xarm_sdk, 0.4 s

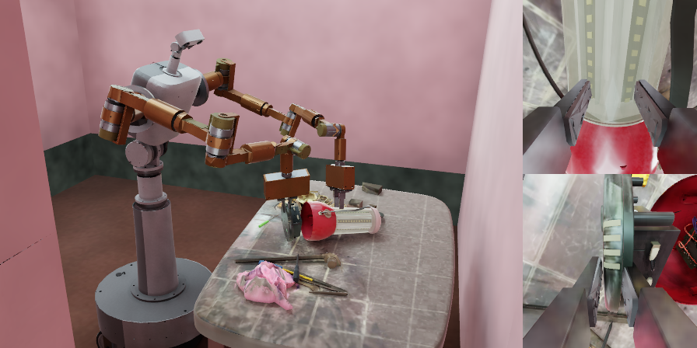R 496 -121 144, -6 26 -96, 87 49 8, 11. L 661 22 124, 8 -26 -96, 59 -77 25, 31. Camera 958 -1684 872, -32 88 -34, 94 34 0
right.set_servo_cartesian([496.0, -120.6, 144.3, 175.3, -15.0, 121.0])
right.set_gripper_position(116)
left.set_servo_cartesian([660.8, 22.1, 123.5, 165.2, 5.0, 36.3])
left.set_gripper_position(310)

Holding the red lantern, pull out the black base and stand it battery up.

right.set_servo_cartesian([458.0, -130.7, 139.5, 160.5, -9.3, 118.6])
right.set_gripper_position(0)
left.set_servo_cartesian([661.1, 24.4, 121.8, 166.3, 4.4, 37.2])
left.set_gripper_position(306)
